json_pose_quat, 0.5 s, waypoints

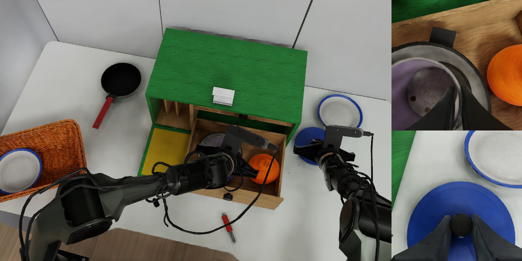R 480 -326 38, 70 3 -71, 5 -100 0, 22. L 353 -77 126, 50 -17 -85, -27 -96 3, 5. Camera 12 -48 990, 42 8 -91, 20 -98 0
{"right": {"position": [0.480, -0.326, 0.038], "rotation": [0.008, -0.924, -0.025, -0.380], "gripper": 0.022}, "left": {"position": [0.353, -0.077, 0.126], "rotation": [0.053, 0.952, -0.128, 0.272], "gripper": 0.005}}

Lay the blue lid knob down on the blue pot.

{"right": {"position": [0.479, -0.326, 0.040], "rotation": [0.009, -0.924, -0.024, -0.381], "gripper": 0.000}, "left": {"position": [0.356, -0.075, 0.126], "rotation": [0.057, 0.953, -0.122, 0.273], "gripper": 0.000}}
